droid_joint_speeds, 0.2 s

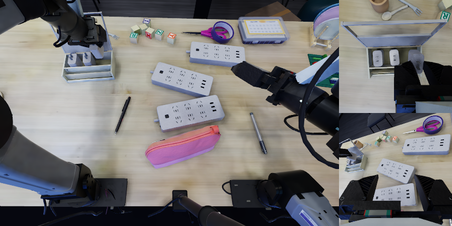R joints 6 36 31 -21 -18 22, 272 -156 207, 81 41 -41, 20 -86 -47, 88. L joints 4 99 78 -40 2 -1, 437 277 118, 48 2 -88, 8 -100 2, 28. Camera 16 41 522, 40 -2 -91, 1 -100 3

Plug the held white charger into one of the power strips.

[0.09, 0.57, 0.55, -0.27, -0.27, 0.45, 0.09, 0.17, -0.32, -0.24, 0.13, 0.76, -0.08, 0.87]
